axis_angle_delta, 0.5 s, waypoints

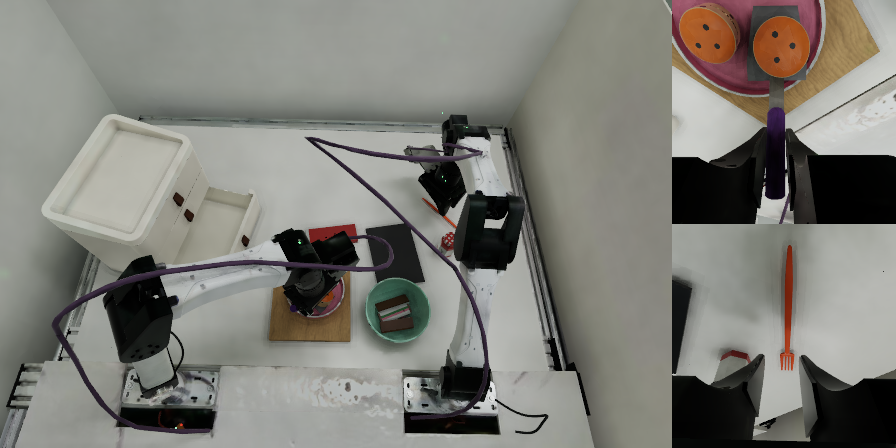R 454 -335 65, 3 2 -100, 65 -76 1, 31. L 163 20 111, 8 -7 -99, -68 -73 0, 16. Camera -89 -42 963, 47 0 -88, 3 -100 2

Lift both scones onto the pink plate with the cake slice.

right gripper: 3.2
left position: -0.7 1.3 1.0; rotation: 0.63 0.76 -0.12 4.7; gripper: 0.0
